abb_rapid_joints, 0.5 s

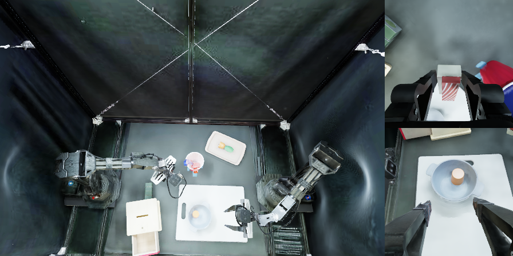R joints 49 -29 54 -66 43 92, -141 -175 196, -2 82 -57, 100 1 -1, 50. L joints 12 0 26 -4 49 51, 73 104 107, -2 -23 -97, 79 -60 13, 35. Camera -190 -12 1241, 42 0 -91, 3 -100 1
T_ROB_R: MoveAbsJ [49.3,-28.8,53.8,-65.6,42.7,92.2], vmax, fine, tool0;
T_ROB_R: g_MoveTo 50.3;
T_ROB_L: MoveAbsJ [12.2,-0.4,26.2,-3.9,49.5,51.0], vmax, fine, tool0;
T_ROB_L: g_MoveTo 34.8;

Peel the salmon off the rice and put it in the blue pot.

T_ROB_R: MoveAbsJ [49.2,-28.7,54.0,-65.7,42.8,92.2], vmax, fine, tool0;
T_ROB_R: g_MoveTo 50.7;
T_ROB_L: MoveAbsJ [-10.0,0.7,23.6,18.2,37.1,2.5], vmax, fine, tool0;
T_ROB_L: g_MoveTo 0.0;
